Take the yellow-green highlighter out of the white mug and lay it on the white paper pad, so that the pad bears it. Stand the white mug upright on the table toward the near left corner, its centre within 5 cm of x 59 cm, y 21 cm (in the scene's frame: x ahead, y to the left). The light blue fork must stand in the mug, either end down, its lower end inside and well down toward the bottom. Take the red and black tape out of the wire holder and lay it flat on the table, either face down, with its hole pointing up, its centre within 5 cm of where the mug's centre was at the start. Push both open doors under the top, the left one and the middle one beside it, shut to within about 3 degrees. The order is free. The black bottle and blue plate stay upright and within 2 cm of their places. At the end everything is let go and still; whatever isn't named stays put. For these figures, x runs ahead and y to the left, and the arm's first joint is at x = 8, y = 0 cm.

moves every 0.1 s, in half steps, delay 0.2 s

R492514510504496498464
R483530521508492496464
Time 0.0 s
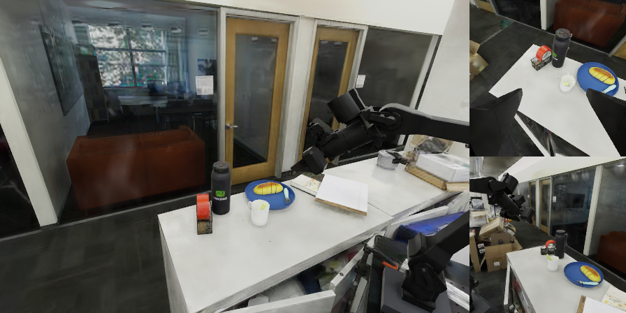C523 R545571397438565545557498582087

R470564543516484491479
R461588560521478489500
R463608568527474487506
R469614568529472487500
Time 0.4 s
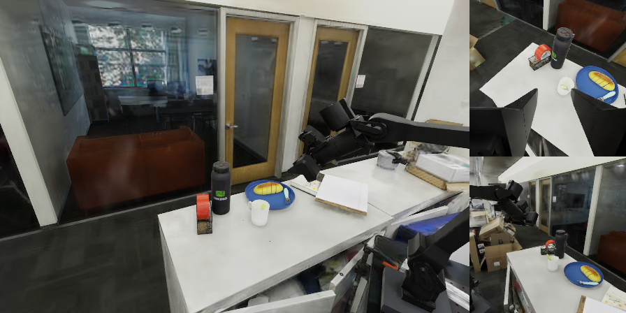C523 R540585407437563544546485587052

R479620565531470484500
R487622563533470484500
R499620554533472486500
R506620546533472486500
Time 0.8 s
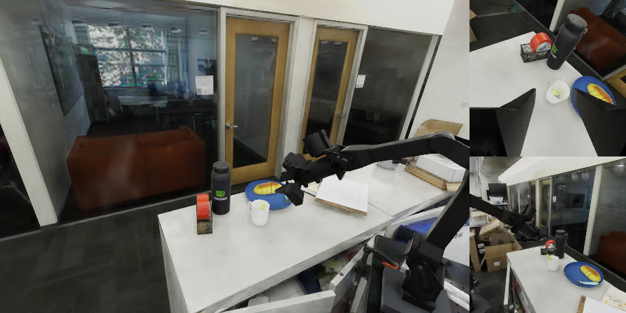C523 R536606418434561544528465590050

R510590532525480489500
R507560520520486493500
R502526508510494498500
R500508502
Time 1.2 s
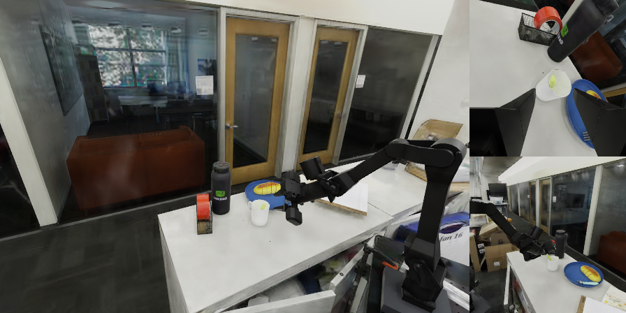C523 R538626425431557544510447584050

hold
hold
hold
hold
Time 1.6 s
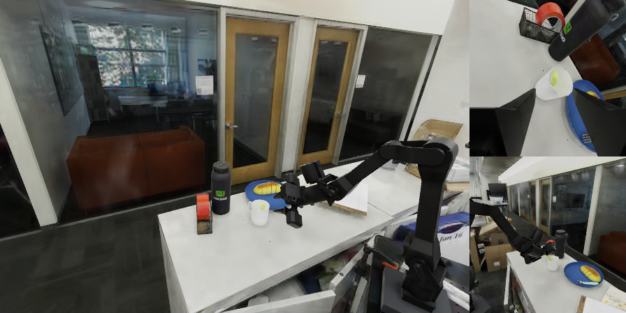C523 R538626425431557544510447584050

R492506504
R484510509498502502500
R473516519496504504500
R465522528494504504500
R465522528496504504500
R467520522
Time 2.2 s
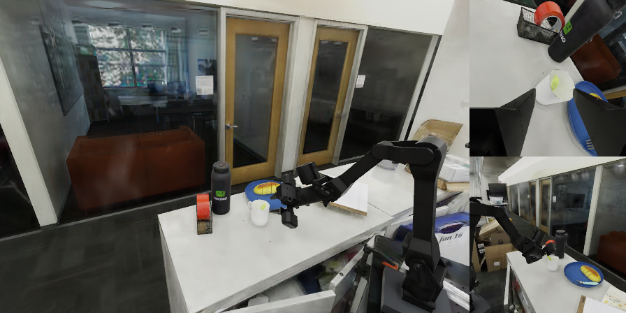C523 R532630429431557544513449585050

R477516515
R484512511
R492506506
R496502502
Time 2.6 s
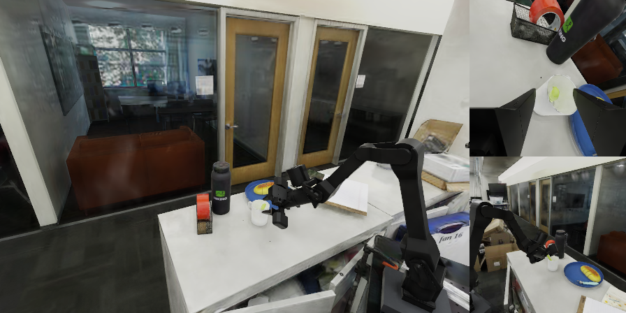C523 R528633432431557545514449585050

R500500500498500500460
R498498500498500500460
R500500500500500500465
R500500500500500500486
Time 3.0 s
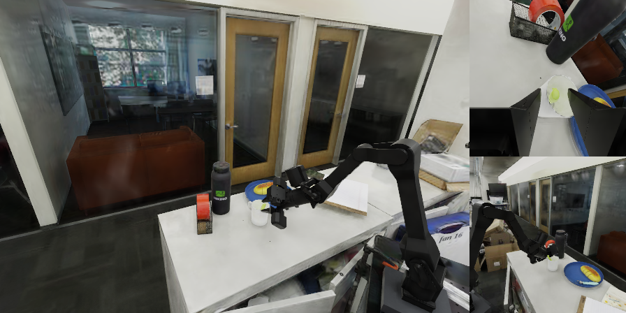C523 R528633432431557544514450586015

R500500500500500500490
R500500500500500500490
R500500500500500500490
R500490498
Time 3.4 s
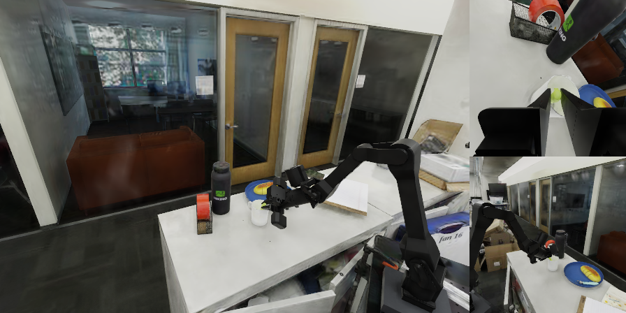C523 R528633432431557544514450586011

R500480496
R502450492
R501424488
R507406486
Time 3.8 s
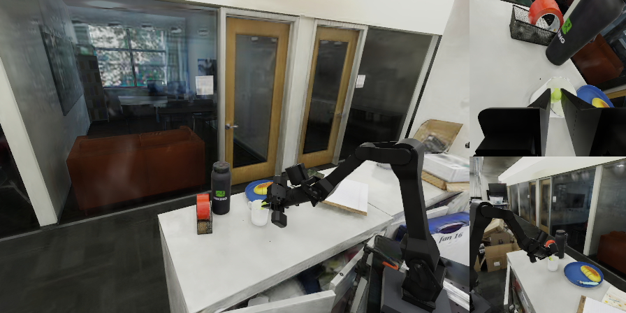C523 R528629431431557544514450586011

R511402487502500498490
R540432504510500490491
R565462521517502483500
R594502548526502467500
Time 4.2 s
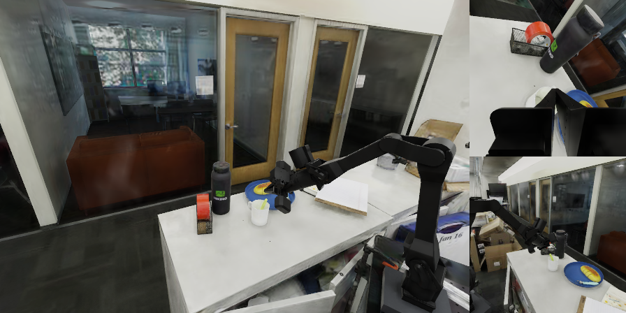C523 R533611430433558546512446584000

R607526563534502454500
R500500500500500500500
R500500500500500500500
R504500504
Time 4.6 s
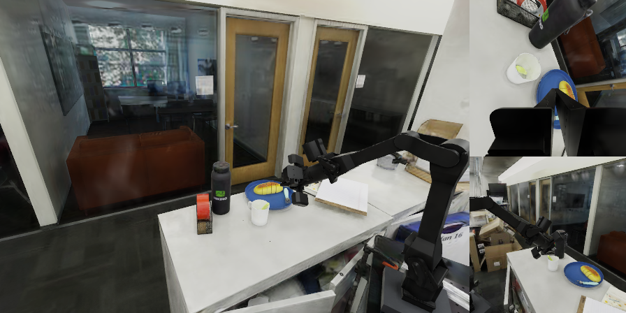C523 R546613438445562555501434575000

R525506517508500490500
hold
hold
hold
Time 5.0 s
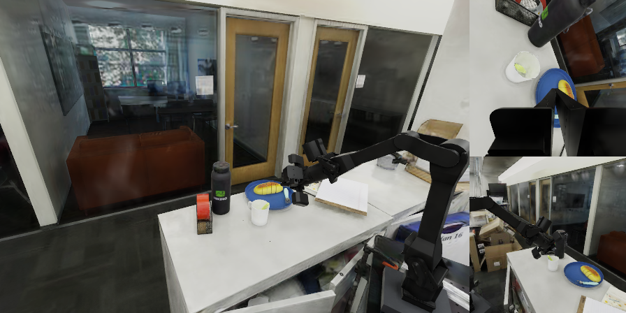C523 R545612437443562554502435576000

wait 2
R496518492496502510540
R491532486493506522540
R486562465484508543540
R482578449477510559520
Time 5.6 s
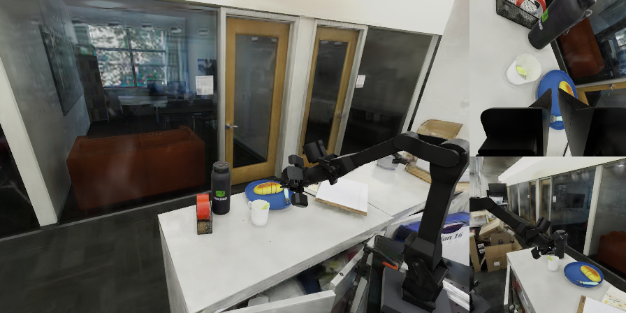C523 R544615436440559555507436577030

R488566451479508553500
R492542460484504539500
R497518480493502518500
R500506494496500506500
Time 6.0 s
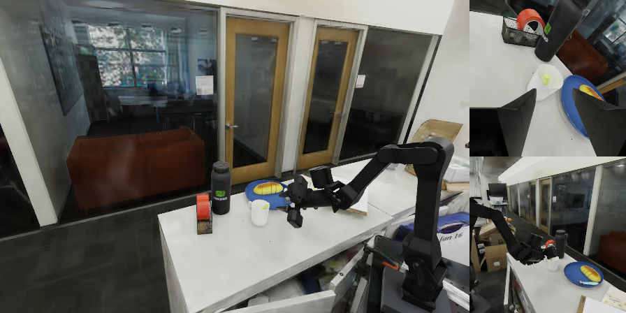C523 R542627427426543553532453582049

hold
hold
hold
hold
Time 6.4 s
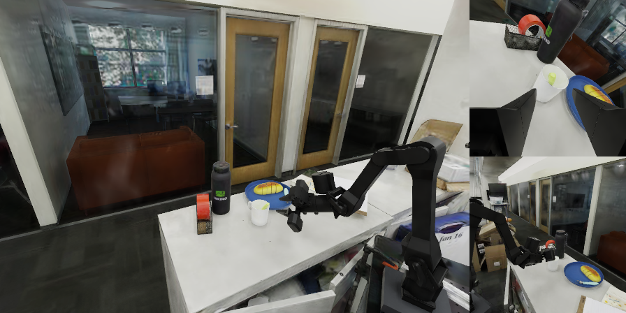C523 R542628426425542552534456583049

R490504504498502500500
R482508511
R469516520494502504500
R461520528492504506500
R461520526492504504500
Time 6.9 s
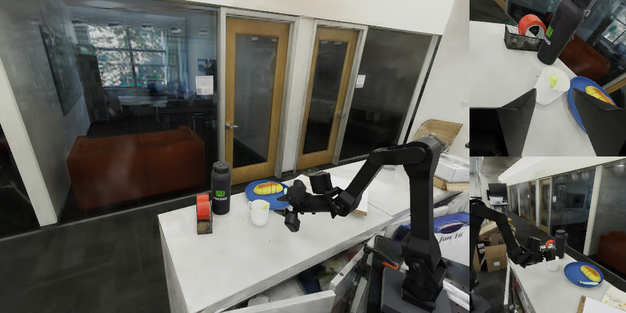C523 R539630428426542552534457583049

R467518524494502504500
R477514517
R485510513
R492504506
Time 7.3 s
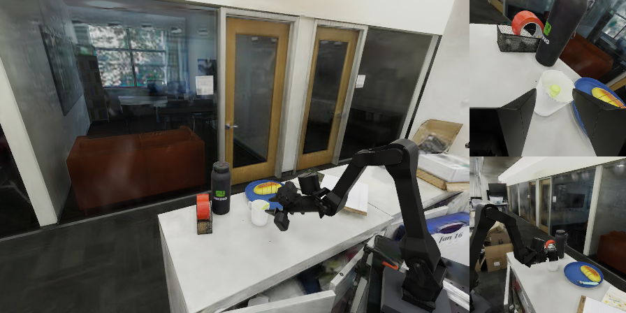C523 R532633433425542552537462585049

R498504504
R498502502500502500460
R500502500500502498460
R500500500500500500465
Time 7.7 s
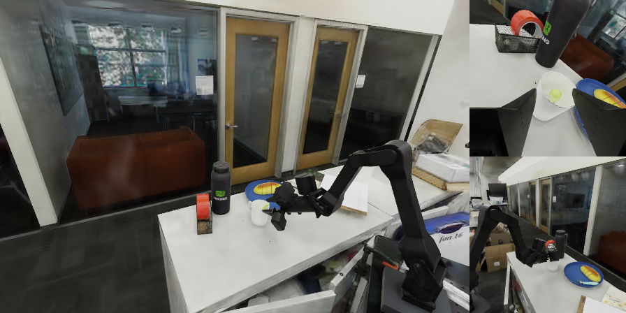C523 R531634434425542551537462585035

R502500502500500500487
R502500500498500500489
R500500498500500500489
R500500500500500500489
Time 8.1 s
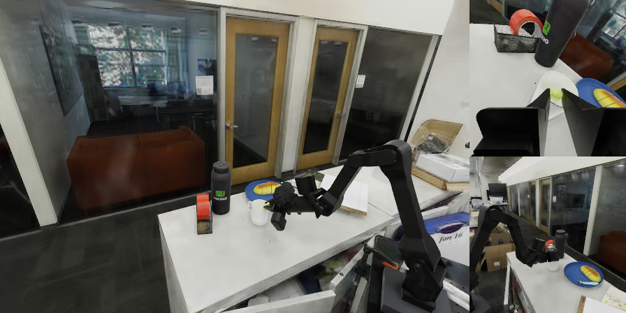C523 R531634434426542552537462585012

hold
hold
hold
hold
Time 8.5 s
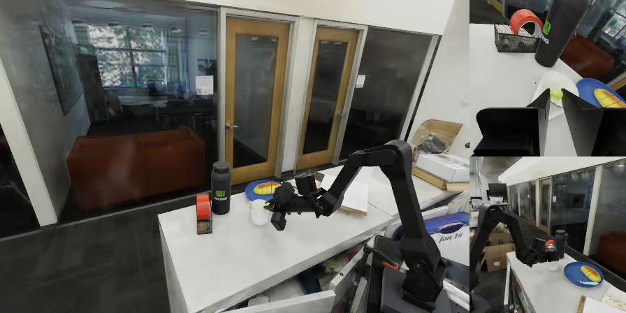C523 R531634434426542552537462585012

R500490498
R502480496
R504452492
R507430488
R509410484
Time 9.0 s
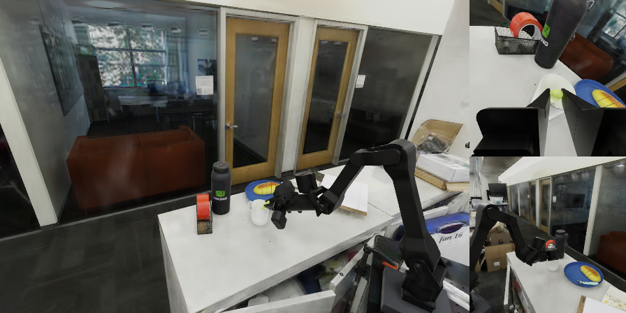C523 R531630433425542552537462585012

R511402483502500498490
R536420506511502487490
R559444525521502477490
R590480550532504460490
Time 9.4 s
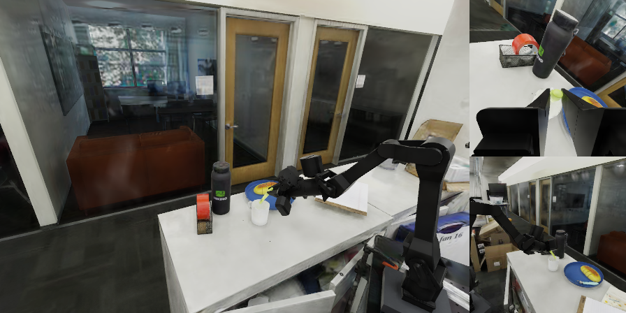C523 R536611432428543554535456583012

R607502563540504448490
R614524571541502434490
R612534571541500426490
R611540569536498420490
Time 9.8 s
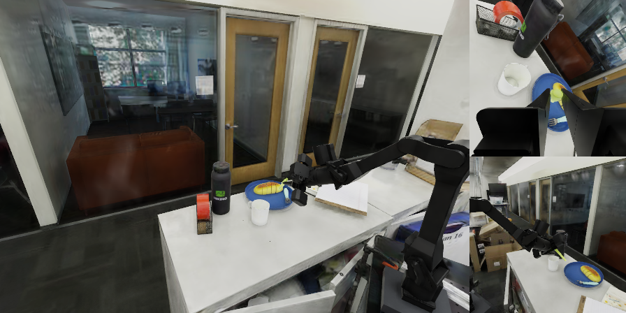C523 R554611443442550565518431570012

R613544567532496418490
R617544560524494417490
R619544556518492415490
R621544552508490416490
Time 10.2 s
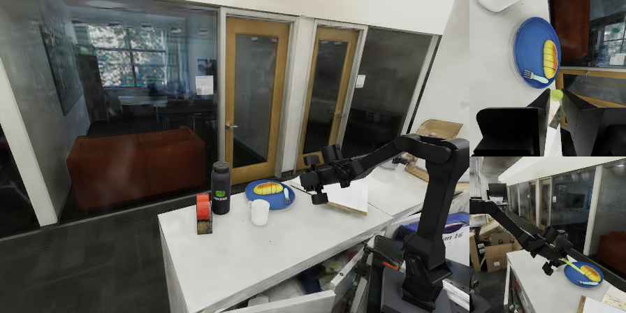C523 R576619455470559575471420552012

R623544550502488414490
R624542544494486414490
R624542540490484414490
R618544534484484421490
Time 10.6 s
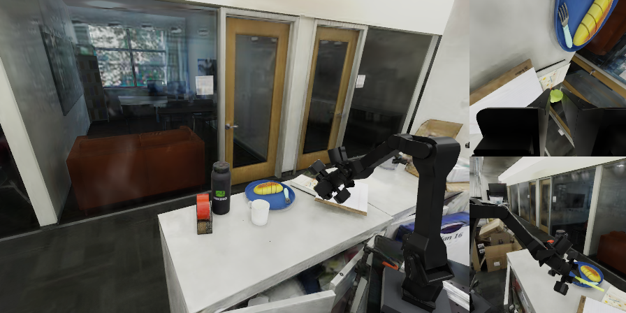C523 R600628465499566575427449545012

R613548529478486427490
R577552518484490451490
R547554512489492471490
R516546505495496488490
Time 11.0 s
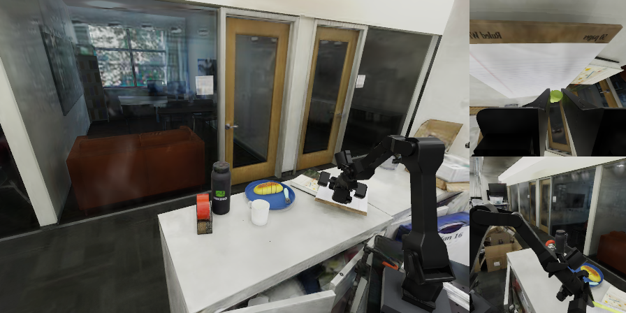C523 R622638470524570568408495538012

R506532504
R502516500
R500508500
R500502500500500500523
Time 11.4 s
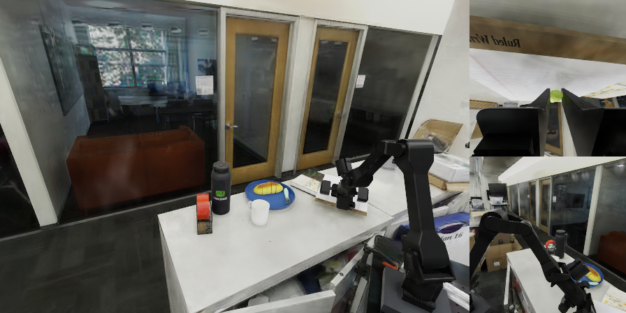C523 R624645471526569567407500536012

R500500500500500500523
R500500500500500500521
hold
hold
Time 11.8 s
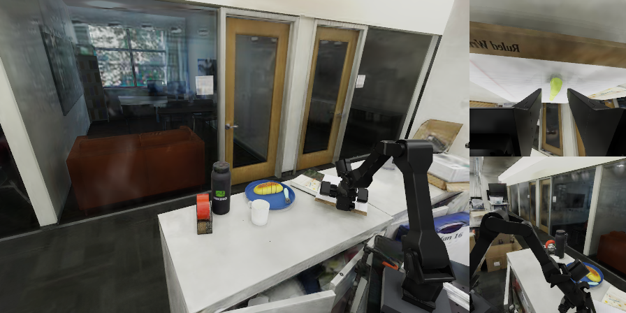C523 R623645471526570567407500536036

hold
hold
R500488496
R500476494
R480462499496498502494
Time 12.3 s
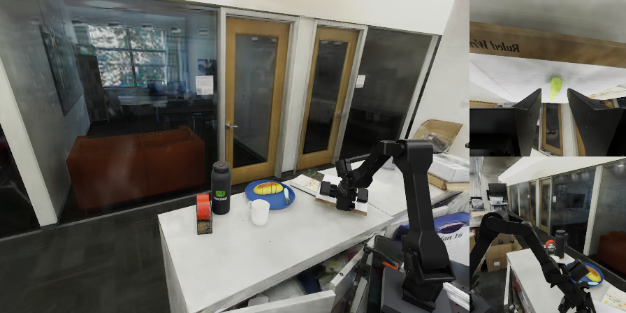C523 R624644471526570567407500536034

R462456504492496502494
R425470522486490505500
R397492533482486507500
R377506534476484509500
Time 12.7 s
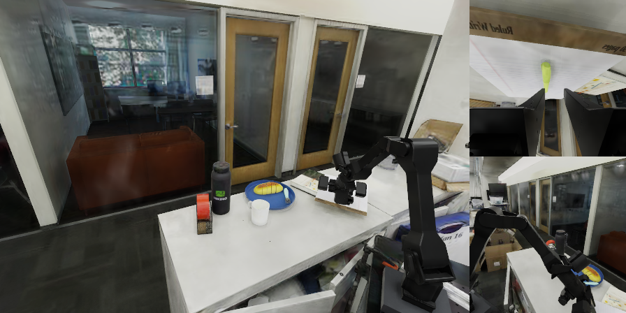C523 R614637473522574563405500532028

R369512528474484507500
R365512518474484505500
R364512510474484505500
R368510498474486503500
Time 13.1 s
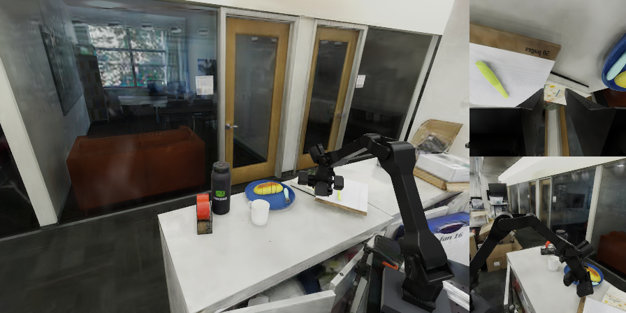C523 R588640478512585551402501522028

R375510490474486501500
R407508488480490501500
R439506489486494501500
R476502495494498500500
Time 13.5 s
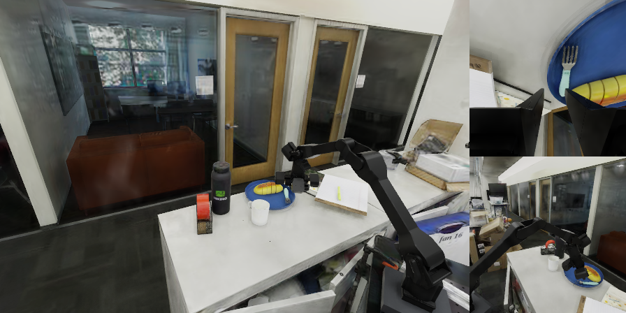C523 R566642477508592538401503513028

R492502498
hold
hold
hold
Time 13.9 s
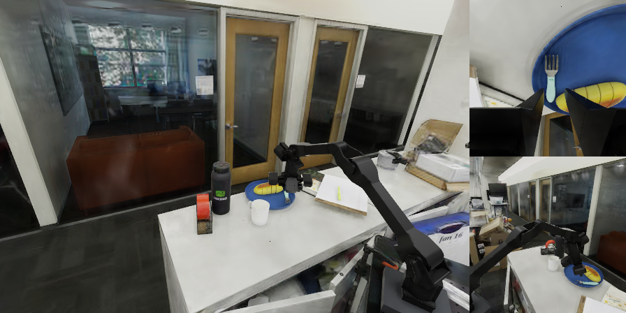C523 R564642476508593536401503513028

hold
R500510506
R501520512
R501536520
R501548526502500500500
R503546524
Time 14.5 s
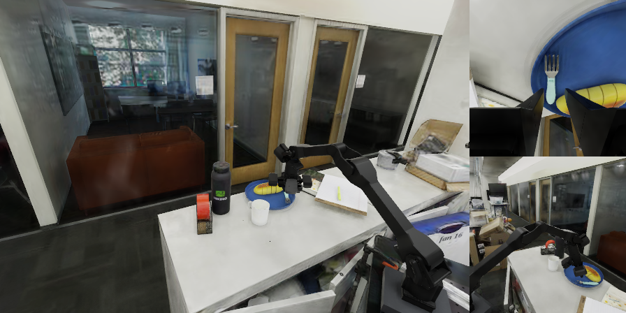C523 R564646478508593536401503513028

R503538520
R501526514
R500520510
R500512506
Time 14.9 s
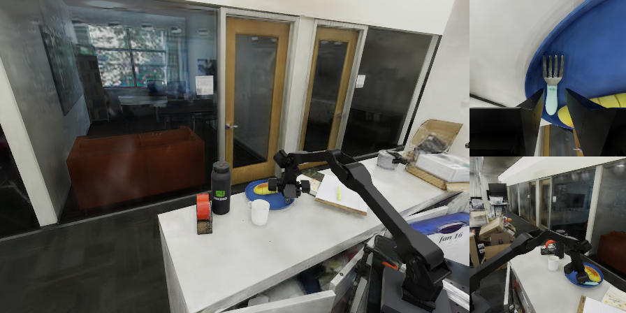C523 R565654482508593537401503513028

R500506502
R502504500500500500472
R504502500500500500472
R504502500500500500486
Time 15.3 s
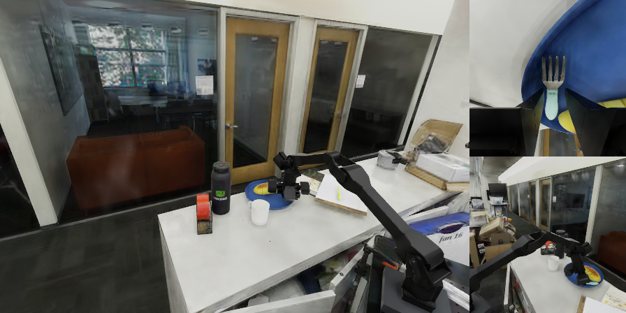C523 R565656483508593537401503513015

R502502500500500500489
R502502500500500500489
R502502500500500500489
R502494500
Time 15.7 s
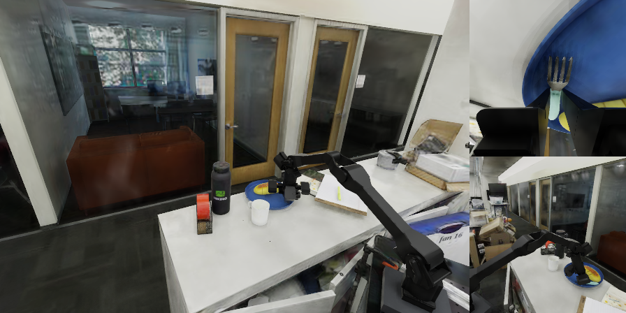C523 R565656483507593537401503513012

R502488498
R500464494500502502490
R500440492500504504490
R483424481503520520490
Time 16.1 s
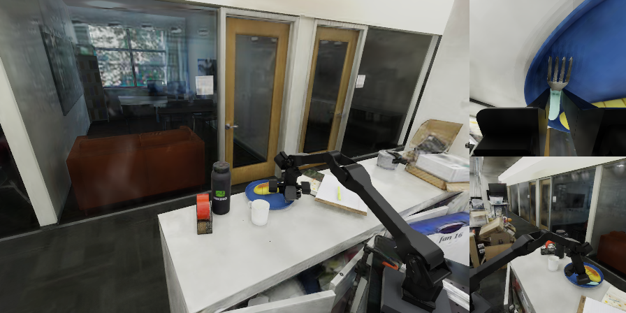C523 R566652482507593536401503513012

R467418470504536538490
R444422457501558562490
R430426451498570578490
R425428446488576585490
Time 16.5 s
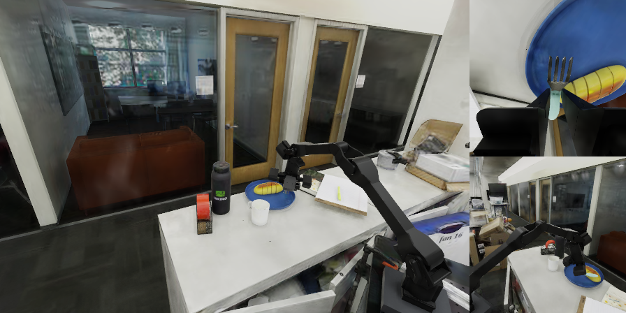C523 R558636476492592538413475543012

R425424440480572587490
R427422433470570588490
R429422431464568588490
R426434427454562582490
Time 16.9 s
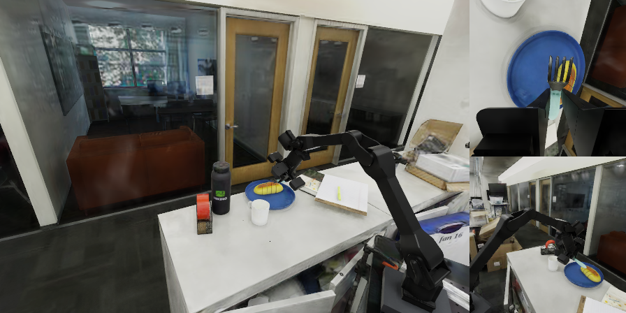C523 R545622466465585539463449578012

R424446424450554578490
R418474422447544569490
R412498422449536559490
R433510443460524540490
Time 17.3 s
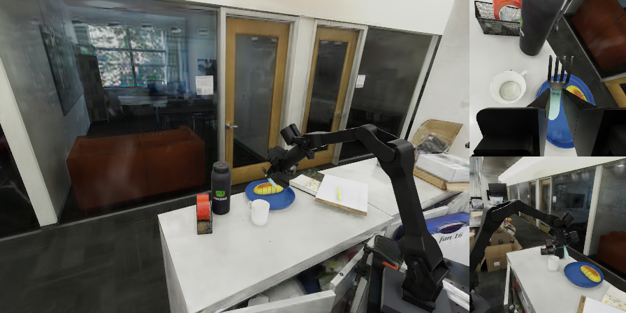C523 R530611452439571535523474594012

R454508462473514525490
R481504483489506513490
R496500494496502504490
hold
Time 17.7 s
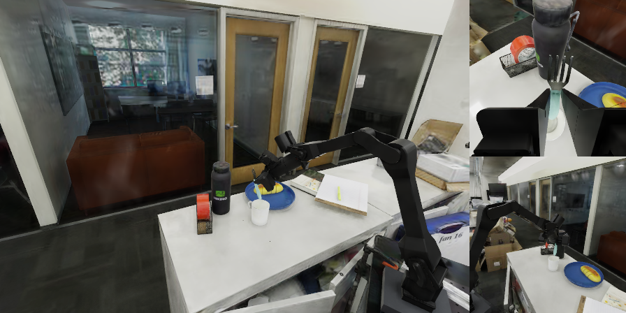C523 R520613443429564530538499592012

hold
hold
hold
hold
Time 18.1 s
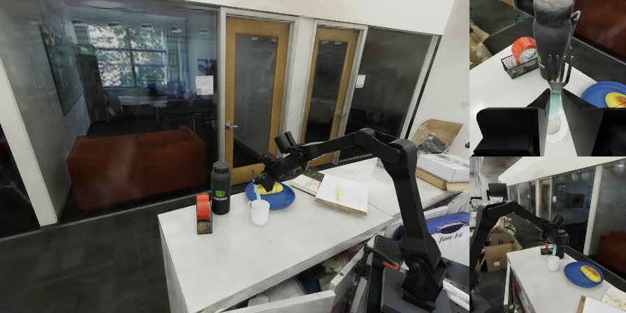C523 R520613443429564529538499593012

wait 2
R500514498
R504528500
R510552498
R510568496
R512574495
R512572495
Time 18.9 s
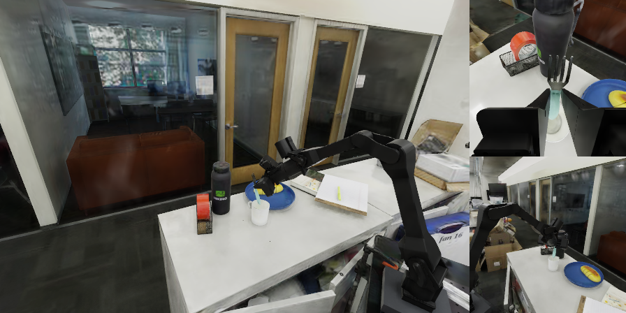C523 R521622442429564530538499593012

R508556498
R504542500500500502490
R500520500
R500510498
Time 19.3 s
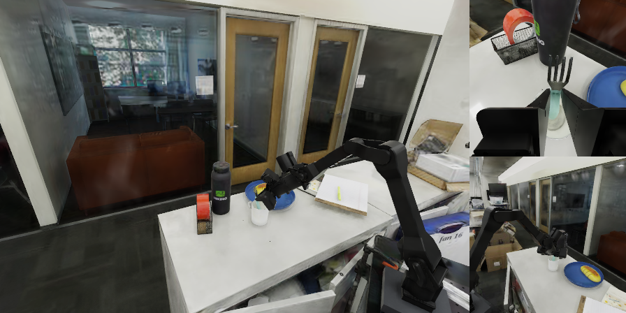C523 R523633442429563530538499593012

R500504500500502500540
R500502500500502500540
R500500500500500500540
R502502500498500498540
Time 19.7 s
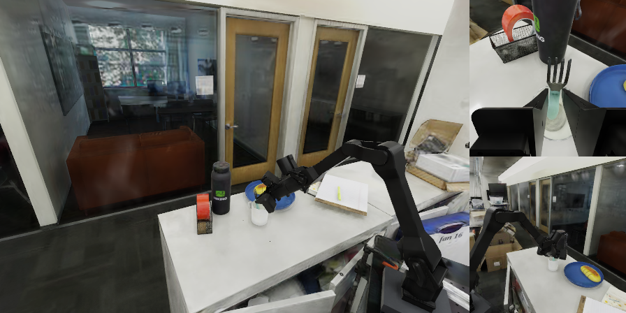C523 R523634442428563530538499593038

R500500500500500498529
R500500500500500500519
hold
hold
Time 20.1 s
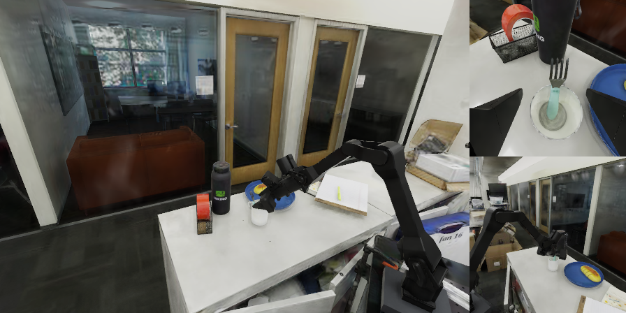C523 R523634442429563530538499593087

hold
hold
R502508500
R506518500498500496500
R510532498496500492500
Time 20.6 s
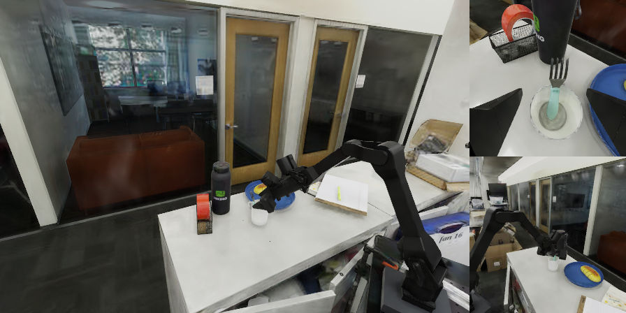C523 R523635442429564530538499593087

R512542497496500490500
R512542499498500492500
R512538499498502492500
R508524500
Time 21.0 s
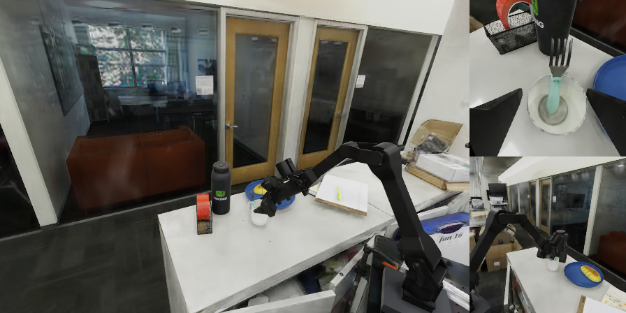C523 R525641441432568528538500593087

R504514500
R502504500500500498494
R502502500498500498494
R500500500500500500488
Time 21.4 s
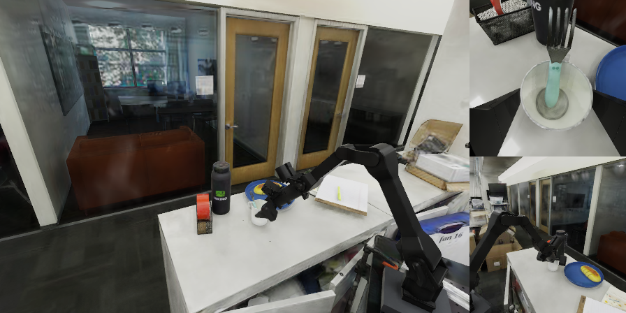C523 R527645441434570528539499592082

R500500500500500500488
R500500500500500500488
R500498500500500500488
R500500500500500500494
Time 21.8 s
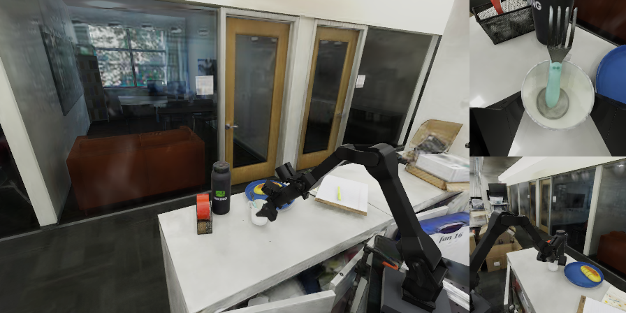C523 R527645441434570528538499592070

R500502500500500500488
R500500500500500500494
R500490500500500500494
R500480500500500500494
